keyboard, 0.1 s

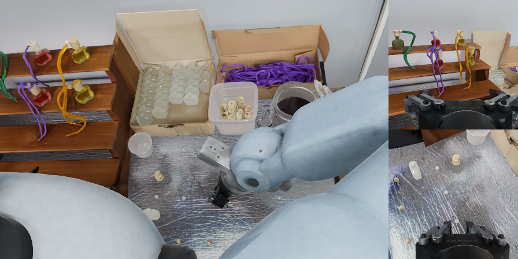R -93 813 338, -36 91 18, 45 0 89, 24. L -490 653 381, 38 26 89, 92 -3 -38, 104. Camera 840, -14 83 54, 99 17 0

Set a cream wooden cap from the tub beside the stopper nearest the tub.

R> d3 r16 w19 e2 l1 z2
